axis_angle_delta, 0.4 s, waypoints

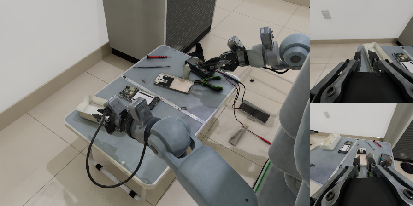R 380 -203 124, 86 23 -45, 27 -96 2, 20. L 542 190 108, 93 -2 -37, -2 -100 0, 21. Camera 93 498 703, 41 -55 -73, -81 -59 0

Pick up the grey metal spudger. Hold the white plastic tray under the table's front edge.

right position: 15.6 -0.4 -0.4; rotation: -0.36 0.74 0.57 23.8; gripper: 1.7
left position: 1.1 -7.2 -2.3; rotation: -0.07 0.72 0.69 13.2; gripper: 2.0
